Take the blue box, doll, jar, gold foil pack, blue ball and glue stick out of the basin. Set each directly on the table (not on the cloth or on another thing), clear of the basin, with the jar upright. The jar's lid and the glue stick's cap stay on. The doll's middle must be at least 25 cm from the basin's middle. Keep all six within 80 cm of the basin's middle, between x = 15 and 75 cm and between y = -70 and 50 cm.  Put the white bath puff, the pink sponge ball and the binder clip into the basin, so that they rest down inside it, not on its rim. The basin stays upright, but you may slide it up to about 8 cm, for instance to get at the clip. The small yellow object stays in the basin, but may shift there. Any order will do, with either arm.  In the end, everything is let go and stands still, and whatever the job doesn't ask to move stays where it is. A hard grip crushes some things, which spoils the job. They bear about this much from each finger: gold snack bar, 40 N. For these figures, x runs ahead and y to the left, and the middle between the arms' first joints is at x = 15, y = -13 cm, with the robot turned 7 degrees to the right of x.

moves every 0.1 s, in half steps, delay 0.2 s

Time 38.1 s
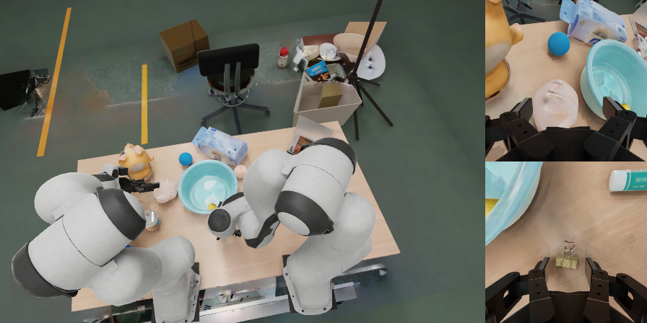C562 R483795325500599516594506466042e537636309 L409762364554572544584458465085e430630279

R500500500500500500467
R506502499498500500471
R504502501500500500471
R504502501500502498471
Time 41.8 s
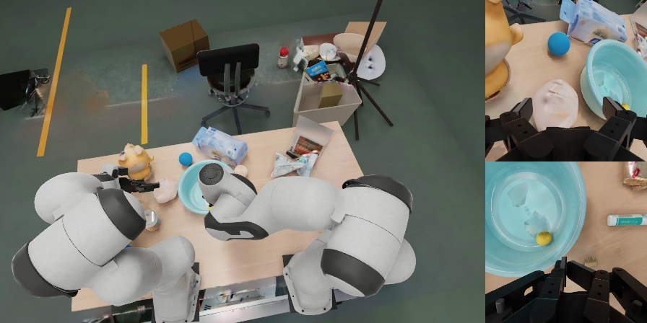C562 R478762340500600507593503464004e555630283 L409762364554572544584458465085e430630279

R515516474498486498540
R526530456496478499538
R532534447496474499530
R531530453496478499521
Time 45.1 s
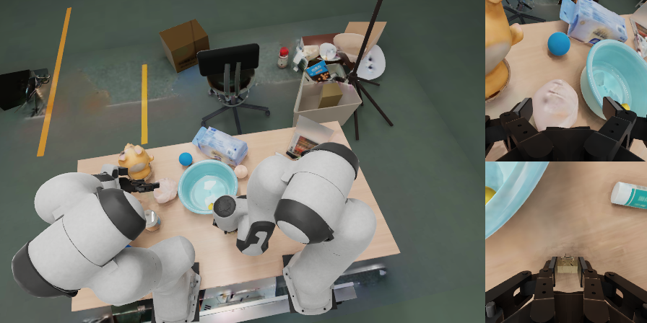C562 R487793325501600504599500483025e540634300 L409762364554572544584458465085e430630279

R499390492
R494372499498496500490e618490367
R490366508498492500490
R474424562494476497490
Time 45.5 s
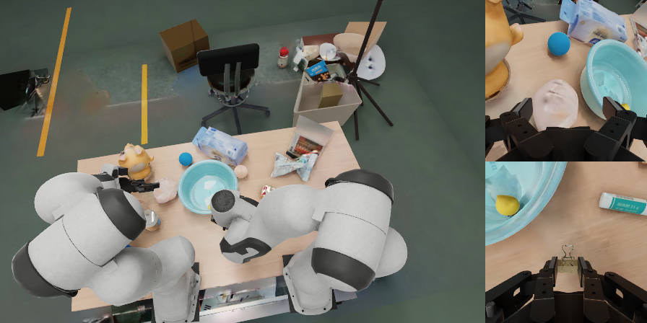C562 R486768325501600506599500485025e553630282 L409762364554572544584458465085e430630279

R457474602492460499490
R448518631492456499490
R448522627494454499490
R451536601496458499490
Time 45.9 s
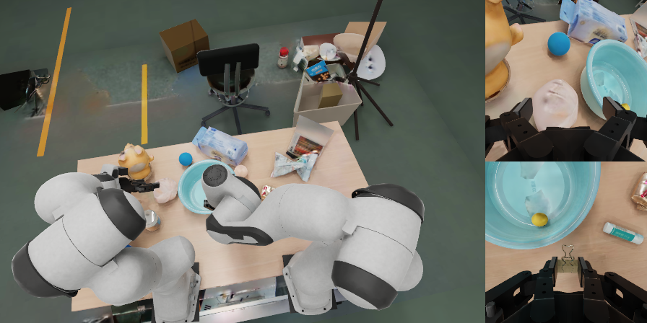C562 R479763343500600502600499509025e555630284 L409762364554572544584458465085e430630279

R459558592496464499490
R477572559496478499490
R487564528498492500490
R493528503
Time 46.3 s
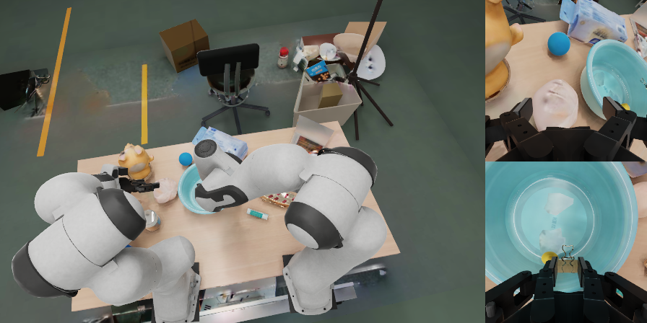C562 R472774361501600499594500534025e542633303 L409762364554572544584458465085e430630279

R496506501
R499496504
hold
hold
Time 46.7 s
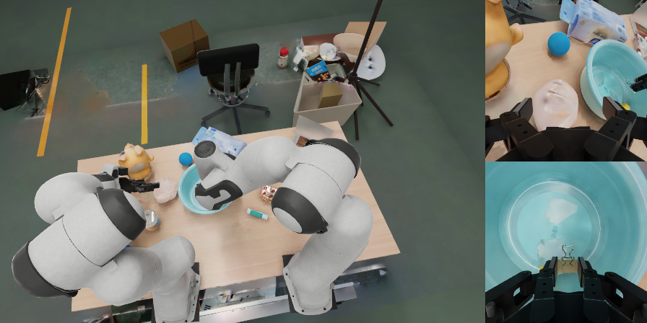C562 R471777361501600499594500535025e537636309 L409762364554572544584458465085e430630279

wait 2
R500524500 L500514500
R500546498 L502530500500498500500
R498562500 L502556500500496500500
R498556500 L504570503500494500500
R498536502 L507574507
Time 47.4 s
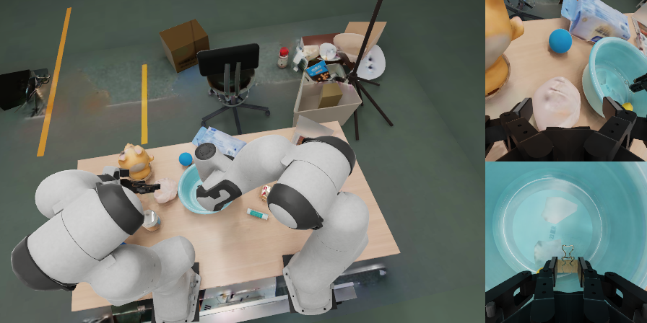C562 R471785361501600498594499535025e535638312 L410768364553572545584458467085e427631285

R498526502 L512572514502496500500
R498518502 L517550519
R498514502 L517534517
R498508500502500502519 L510510512500498500460
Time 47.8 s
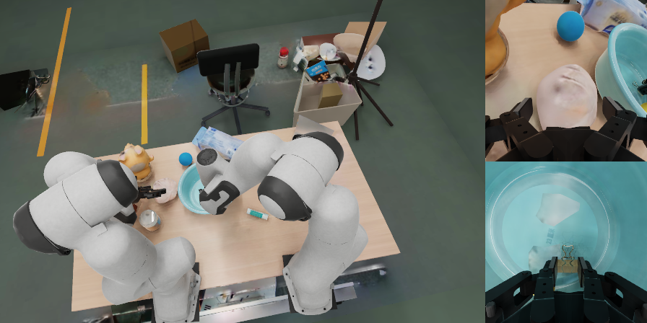C562 R471790361501600499594499535025e531641317 L412783365552571547585458469085e422634298

R498502502502500502519 L501502506500498500460
R500502500500500500519 L498498500500500500460
R500502500500500500512 L500498498500500500460
L500498498500500500460
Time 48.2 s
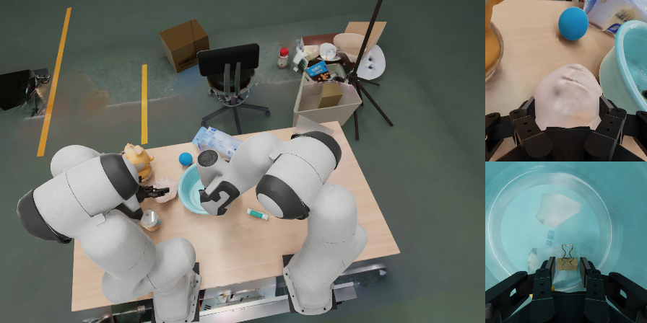C562 R471791361501600499594500535043e531642317 L413784367552571547585458469068e420635303

L500498498500500500460
L500498498500500500460
hold
hold
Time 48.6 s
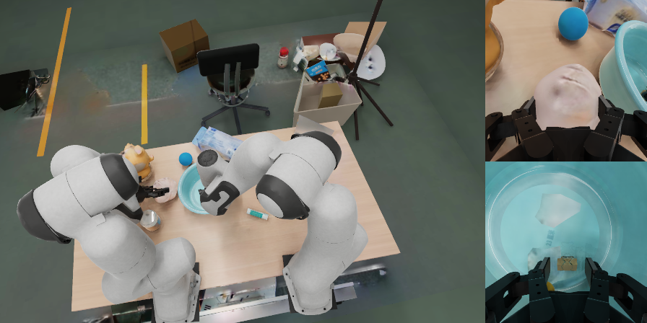C562 R471791361500600499594500535045e531641316 L413784367552571547585458469068e422634300

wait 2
R500478500 L500476500
R500458500 L498454500
R500418498 L496410501
R503396496 L496388497
R523394516493486505529 L500370498498500502490
R544408537488472512529 L505368495495500503490
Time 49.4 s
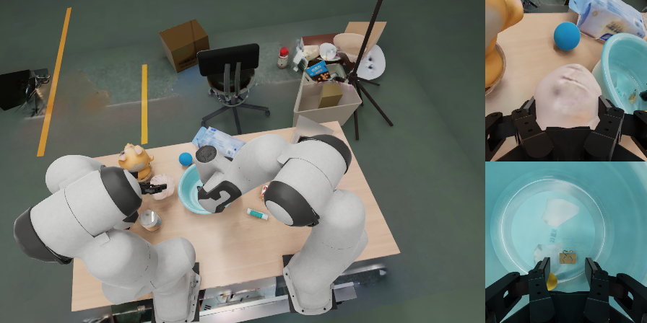C562 R471778362500600500594500535045e537637310 L413768368551572547586459469068e429631285

R563456558484464519527 L554412496475500524490
R545488543489470516518 L551466497478500520490
R543508540489468518510 L583490501467500535490
R529502532491474515500 L543494500480500521490
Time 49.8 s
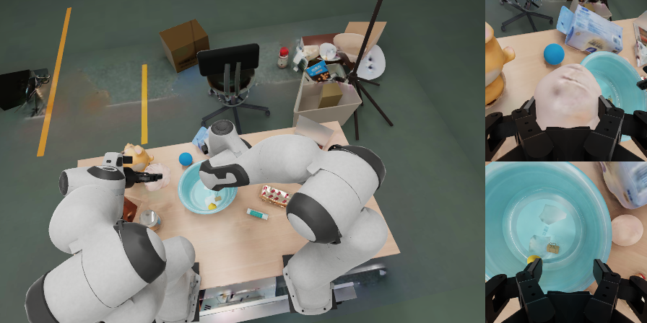C562 R481766372491599492583512554073e546633304 L420749367542582539590466473068e443631262

R549498552490470521500 L579500502469500537490e553514475
R534500537493472517500 L557510500480498523490
R544506549490468523500 L581526501469498535490
R530504534495474517500 L544510504482500521490
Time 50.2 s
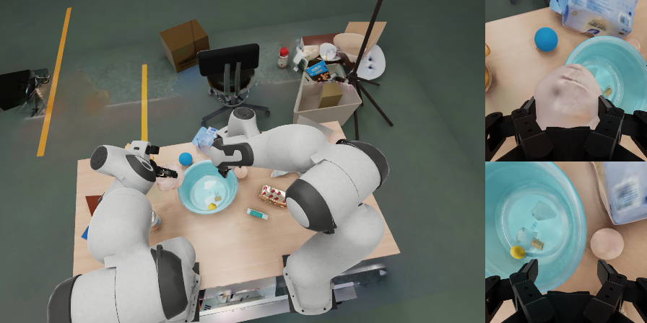C562 R490767380482597484568524569074e547634309 L433751366524594522596480478068e452634257

R546504551493472525500 L571534503475500528490
R555504557495460530500 L580554505473498528490
R552502558493466529500 L575570502475500524490
R540502548496476522500 L550556513490500510490
